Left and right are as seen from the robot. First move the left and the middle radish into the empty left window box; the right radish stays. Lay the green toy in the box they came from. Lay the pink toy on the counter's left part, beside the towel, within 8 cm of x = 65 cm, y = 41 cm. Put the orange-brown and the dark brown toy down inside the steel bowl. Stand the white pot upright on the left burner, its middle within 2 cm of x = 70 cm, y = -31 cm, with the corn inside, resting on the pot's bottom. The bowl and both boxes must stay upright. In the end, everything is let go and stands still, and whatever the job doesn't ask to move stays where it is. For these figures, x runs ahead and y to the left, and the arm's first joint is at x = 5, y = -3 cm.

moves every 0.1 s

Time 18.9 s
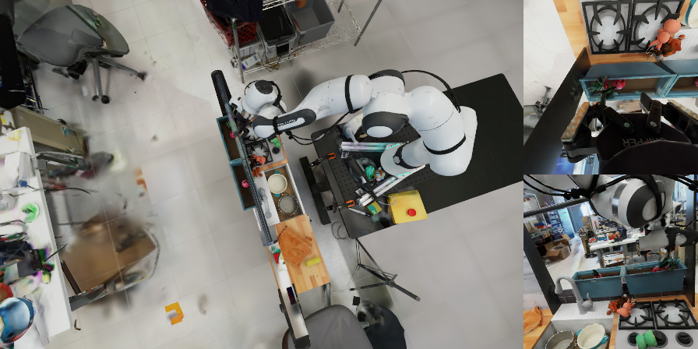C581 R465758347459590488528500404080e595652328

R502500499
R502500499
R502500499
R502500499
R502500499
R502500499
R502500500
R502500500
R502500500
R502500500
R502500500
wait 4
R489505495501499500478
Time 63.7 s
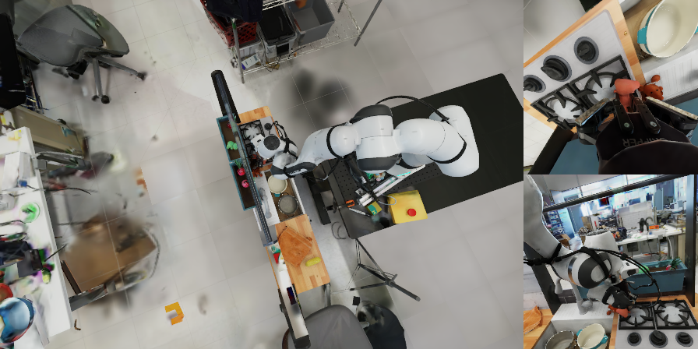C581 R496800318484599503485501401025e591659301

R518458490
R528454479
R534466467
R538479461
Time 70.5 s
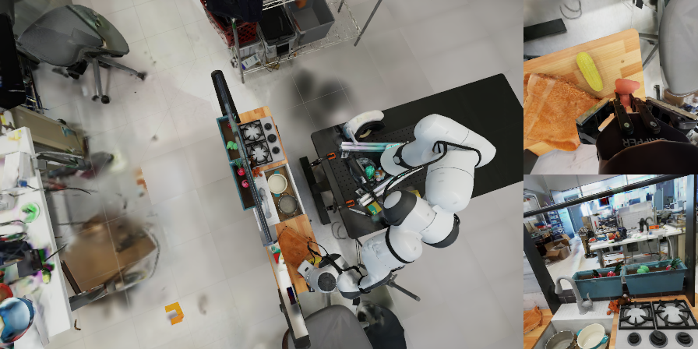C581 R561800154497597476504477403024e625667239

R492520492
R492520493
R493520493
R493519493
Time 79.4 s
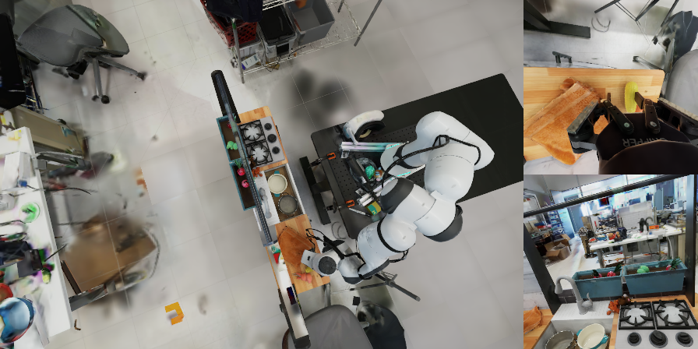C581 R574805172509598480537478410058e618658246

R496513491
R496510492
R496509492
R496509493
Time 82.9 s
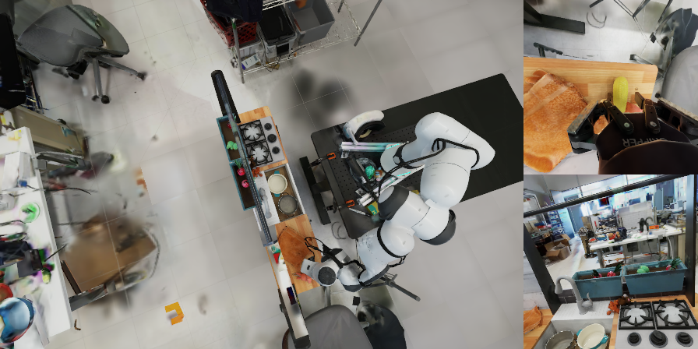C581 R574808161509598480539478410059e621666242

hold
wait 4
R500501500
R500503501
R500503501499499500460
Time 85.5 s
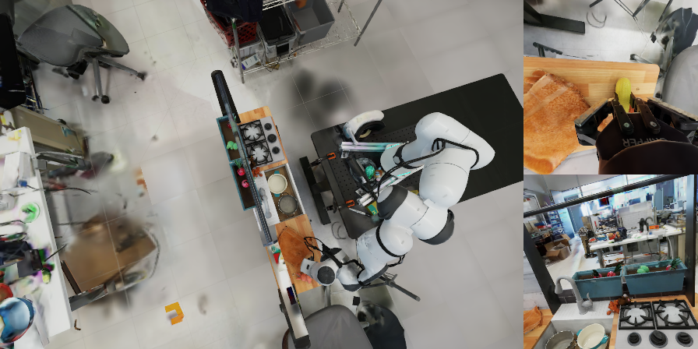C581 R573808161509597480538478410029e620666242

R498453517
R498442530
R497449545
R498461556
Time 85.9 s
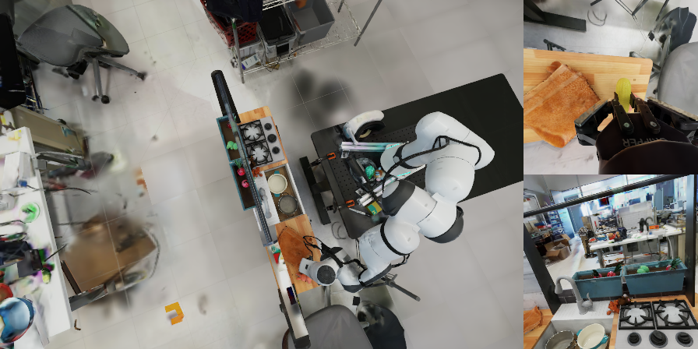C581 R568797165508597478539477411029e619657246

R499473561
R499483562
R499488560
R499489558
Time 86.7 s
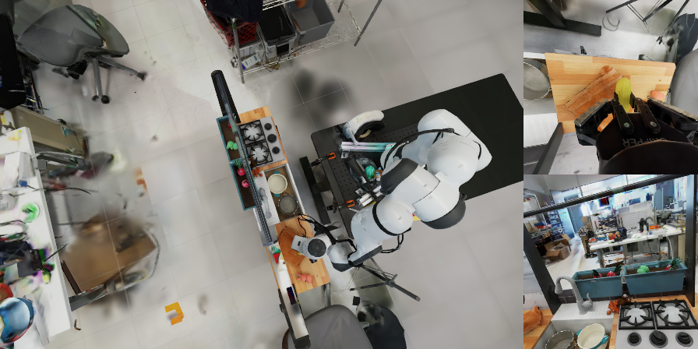C581 R560794191508598480539478411029e612646258

R500488540
R498488542
R497488543
R496489547
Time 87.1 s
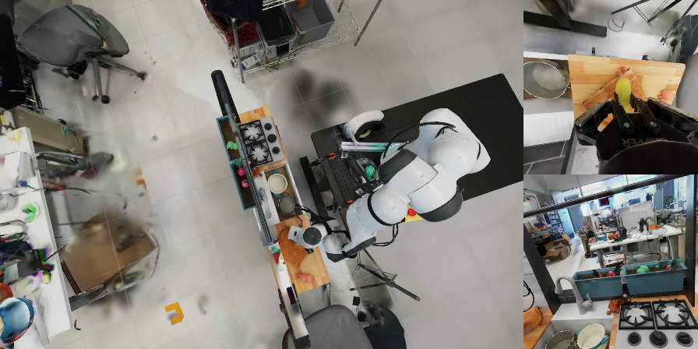C581 R556794203509598480539478411029e609644264

R499489538
R498489540
R496490541501502500490
R494490546
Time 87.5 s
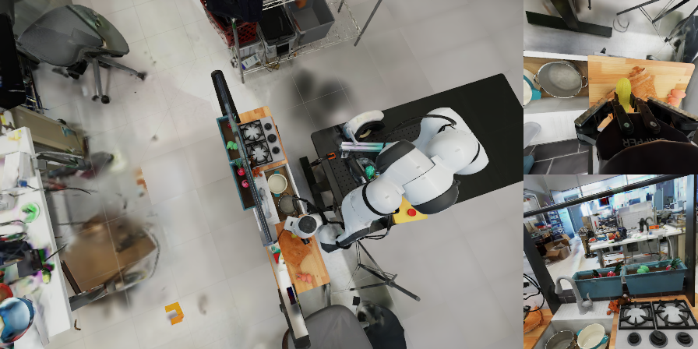C581 R552795213508598480539478410029e606643269

R498490537
R496490539503503500490
R494491541504505501490
R491491546506505502490
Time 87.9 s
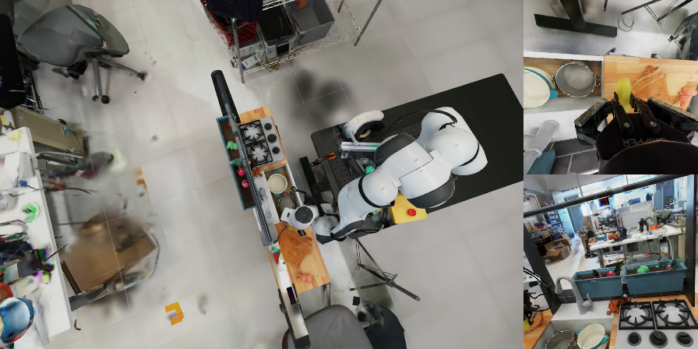C581 R549795222507598481537480409029e604642273

R495491538505504502490
R494491540505505502490
R492492543505505502490
R489492548506506502490
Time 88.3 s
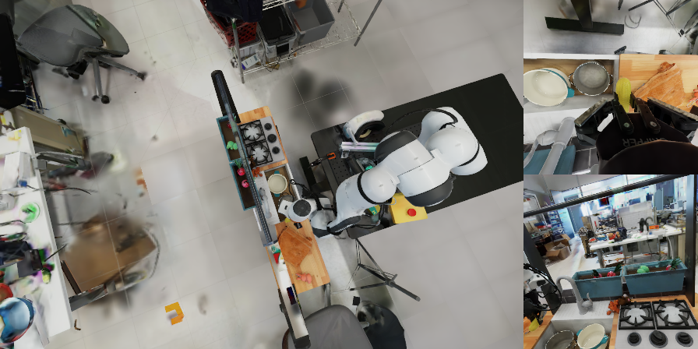C581 R543796234504599485533485407029e604641274

R493492540505505501490
R492492540505505501490
R490493541506505501490
R487494546506506502490
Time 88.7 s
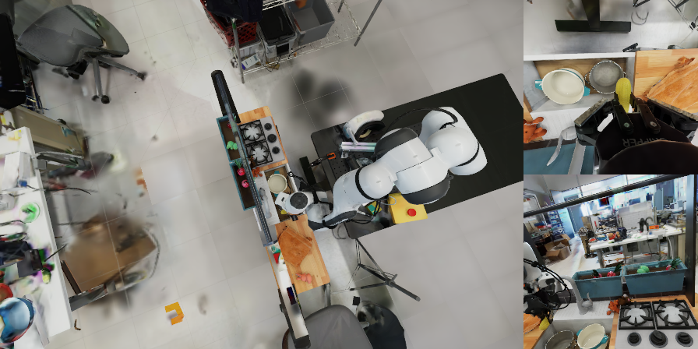C581 R538796245502599489529489405029e603641276

R491493538505505501490
R490495538506505501490
R489497540506505502490
R486499545507506502490
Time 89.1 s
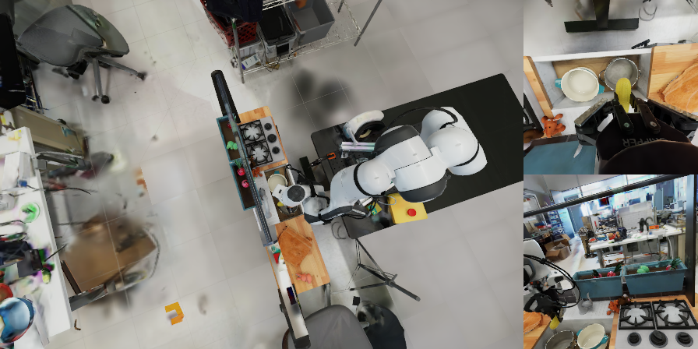C581 R534796255499600493526494404029e602642277

R489499536506506502490
R489503537505505502490
R487507538504505501490
R485510541504505501490
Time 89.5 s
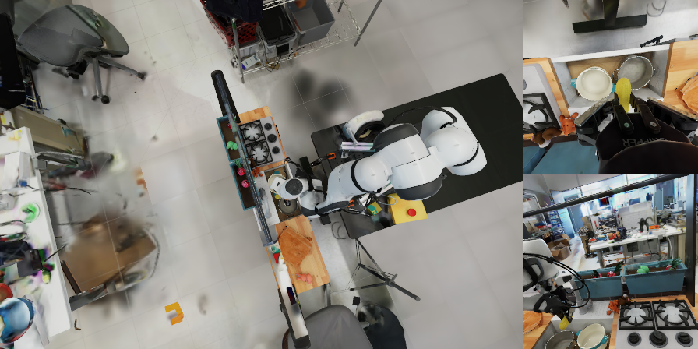C581 R530798266498600497522498403029e601643279

R486508535503504501490
R487509531502502501490
R490509526
R491508523
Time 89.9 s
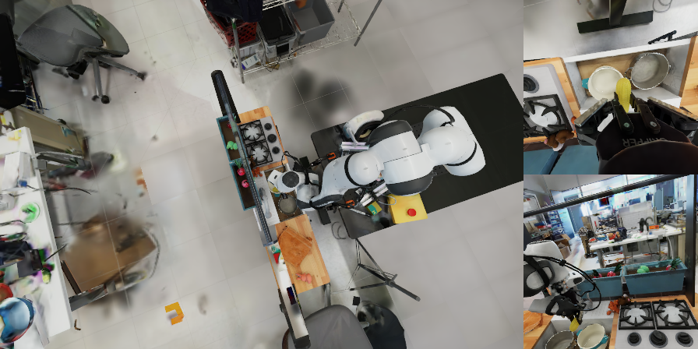C581 R527801275497600499520499402029e599646282

R492508520
R493506516
R494504513
R495503511
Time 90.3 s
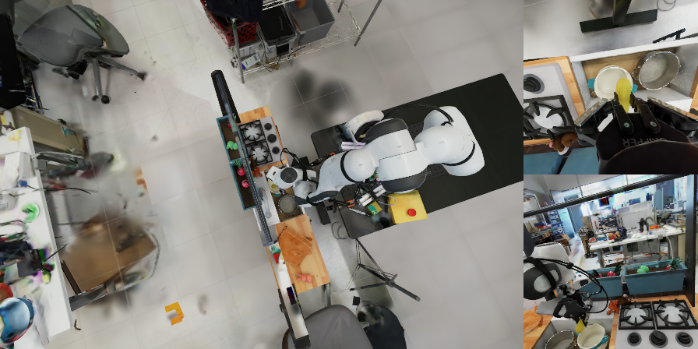C581 R526803279497600499520500402029e597648284

R495503510
R495503510
R495503510
R496501508
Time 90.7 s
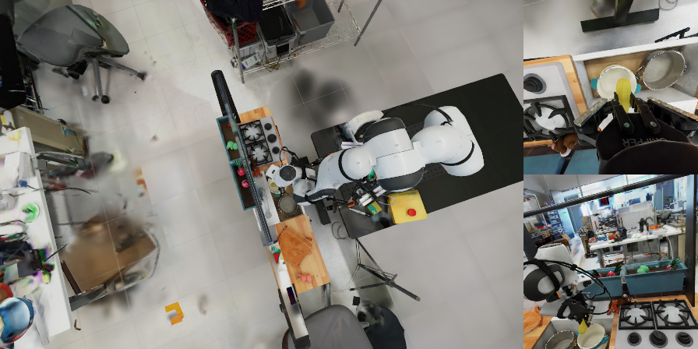C581 R525805282497600499520500402029e596649286

R497500505
R498498503
R498498502
R499498502
R499498503
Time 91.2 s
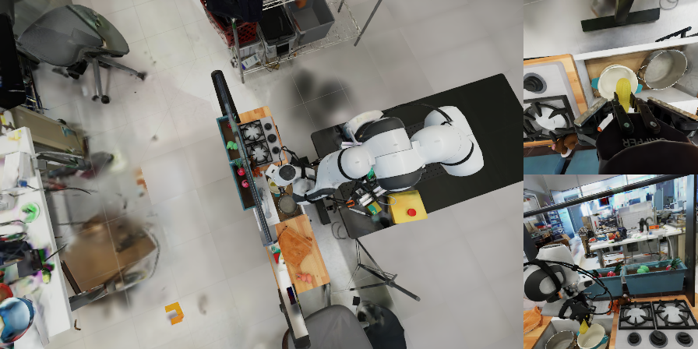C581 R524805282497600499520500402029e596650286

R499498503
R499498502
R500498501
hold
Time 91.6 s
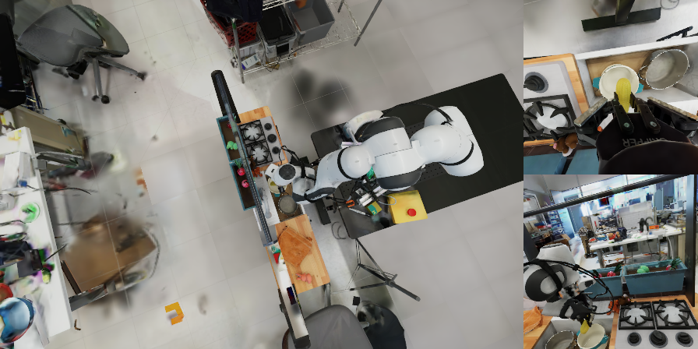C581 R524805283497600499520500402029e596650286

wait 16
R503515501
R505529501
R504530502
R501539502
R496543502
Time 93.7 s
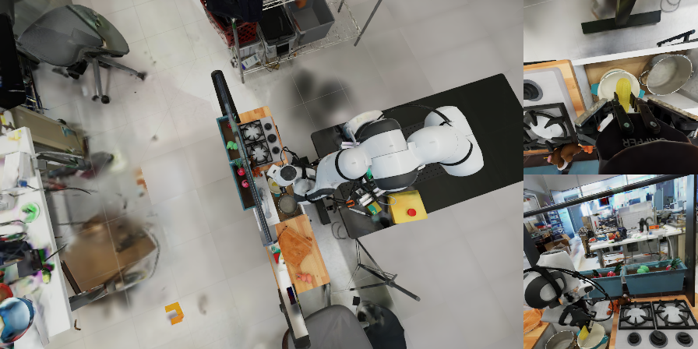C581 R528811283498600500520500402029e595653286

R492537501
R489537501
R488535501
R488534501
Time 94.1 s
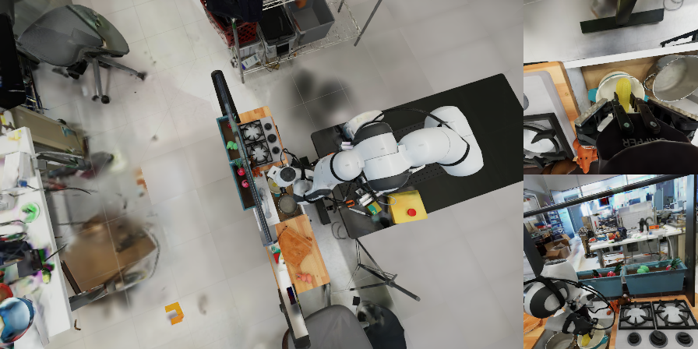C581 R528817283499600500520500402029e593659286

R489528501
R489526500
R490524500
R490522500
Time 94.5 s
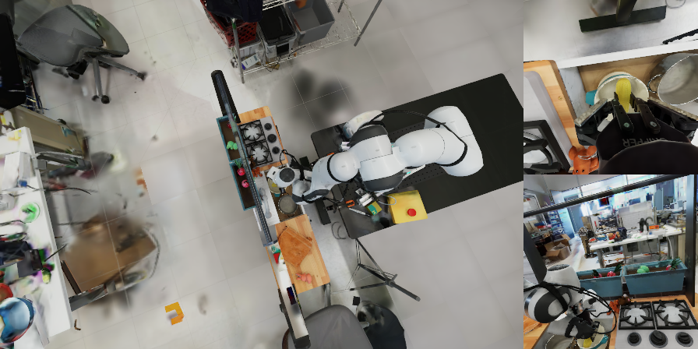C581 R527823283498600500520500402029e592664286

R491522501
R491522501
R492522501
R492522501
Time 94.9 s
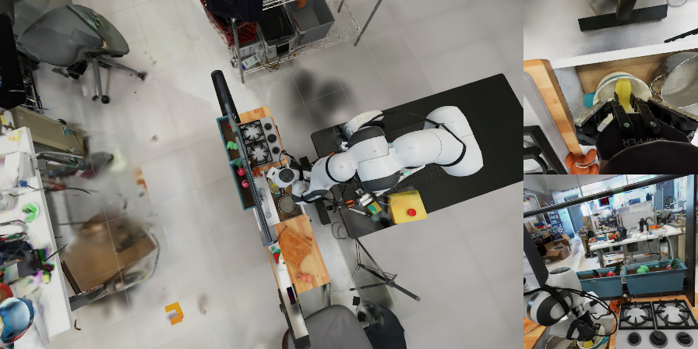C581 R527826283498600500520500402029e592667286

R492519501
R492516501
R492513501
R492511501
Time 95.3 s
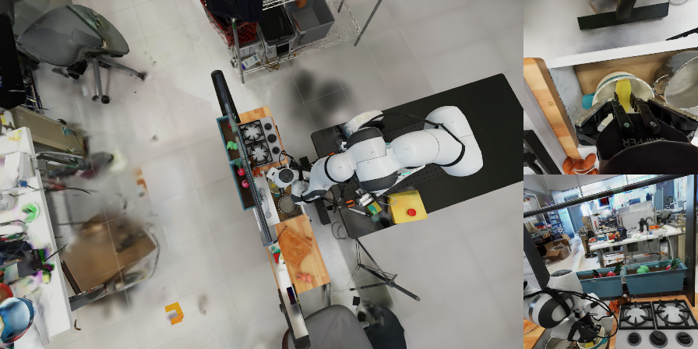C581 R527828283498600500520500402029e591669286

R494510501
R496508501
R498504500
hold
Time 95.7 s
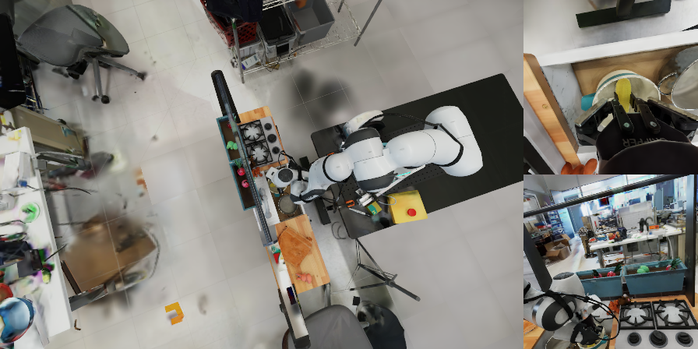C581 R525831283497600499520500402029e591672287

hold
R500497499
R501498500
R502498500
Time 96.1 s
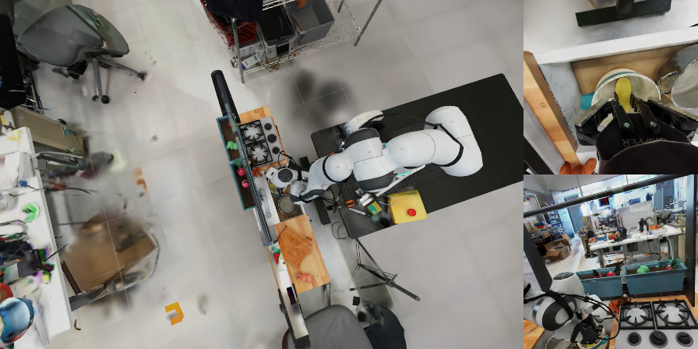C581 R525831283496600499520500402029e591672287

R502498500
R502498500
R502498500
R502498500
R502498500
R502498500
R502498500
R502498500
R502498500
R502498500
R502498500
R502498500
R502498500
R502499500
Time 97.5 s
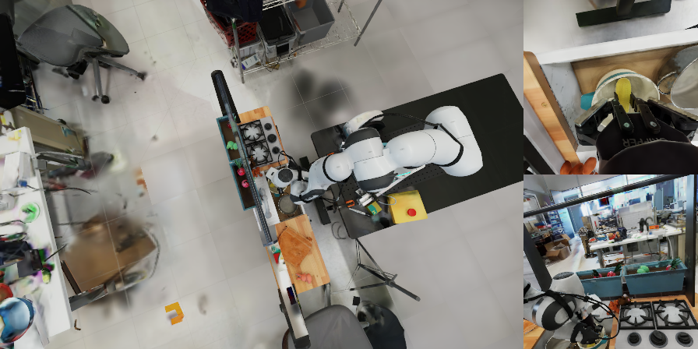C581 R525830283497600499520500402029e591672287

hold
hold
hold
hold
hold
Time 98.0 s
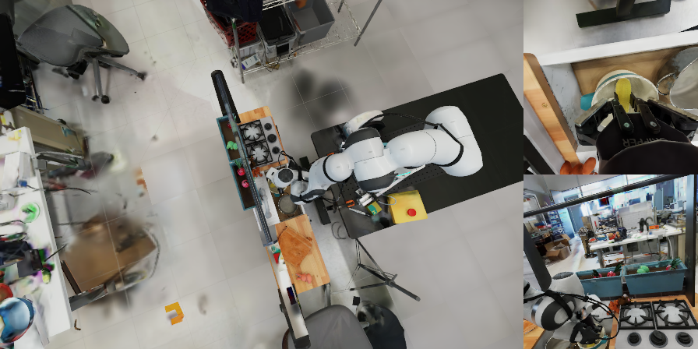C581 R525830283497600499520500402029e591672287

R499500501500501500514
R499500501500500500513
R499500501501500500513
R499500501501500500507
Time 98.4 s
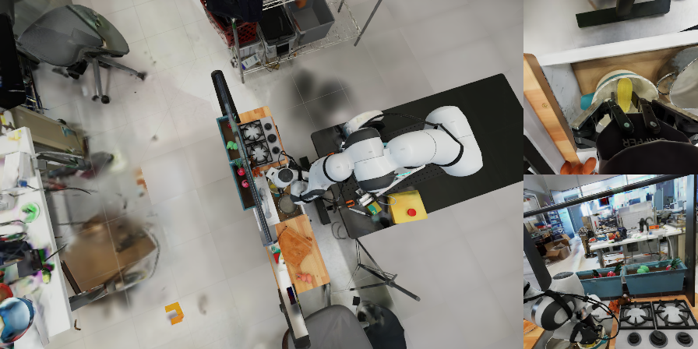C581 R525830283497600499520500402042e591672287

hold
hold
hold
hold
